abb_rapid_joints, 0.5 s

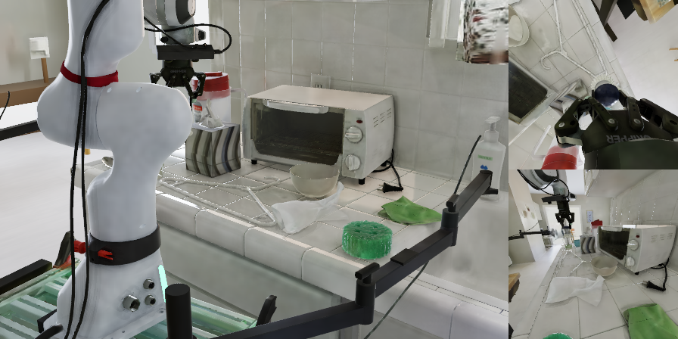R joints 16 2 12 -123 3 128 -21, 485 263 202, 1 4 -100, -73 68 3, 58. Camera -646 -658 529, 81 50 -32, 52 -85 -1
MoveAbsJ [16.2,2.1,11.5,-123.4,2.5,127.7,-21.5], vmax, fine, tool0;
g_MoveTo 58.4;

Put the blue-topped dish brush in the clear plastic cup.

MoveAbsJ [22.9,13.0,14.9,-110.2,-3.5,123.7,-6.3], vmax, fine, tool0;
g_MoveTo 30.2;
